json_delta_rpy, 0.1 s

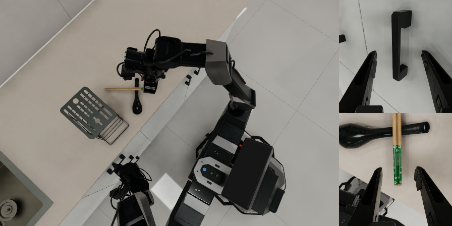R 388 -174 82, 29 14 -95, 43 -90 0, 39. L 359 174 -114, 74 0 -68, 67 -14 73, 59. Camera 174 37 802, 11 -20 -97, -88 -47 0

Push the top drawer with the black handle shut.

{"right": {"grip": 0.38}, "left": {"position": {"x": -12.4, "y": 2.6, "z": -7.4}, "rotation": {"roll": 0.9, "pitch": 1.5, "yaw": 0.7}, "grip": 0.57}}
